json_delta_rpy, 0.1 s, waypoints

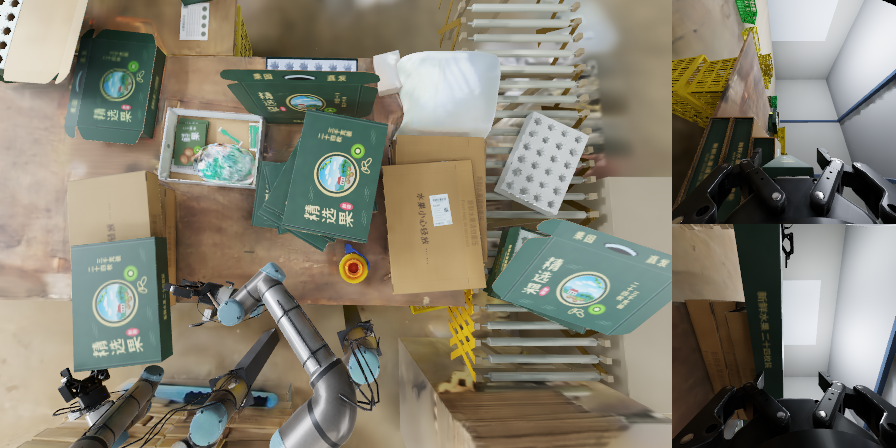R 521 226 307, 56 83 0, 0 -1 100, 88. L 372 656 263, 98 19 0, 0 0 100, 87. Camera 448 -354 1225, 8 -3 -100, -34 -94 0

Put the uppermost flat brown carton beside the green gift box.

{"right": {"position": {"x": -16.5, "y": -105.3, "z": 58.7}, "rotation": {"roll": -0.4, "pitch": 0.1, "yaw": 6.6}}, "left": {"position": {"x": 4.0, "y": 32.1, "z": 2.4}, "rotation": {"roll": 0.1, "pitch": 0.4, "yaw": -0.8}, "grip": 0.89}}
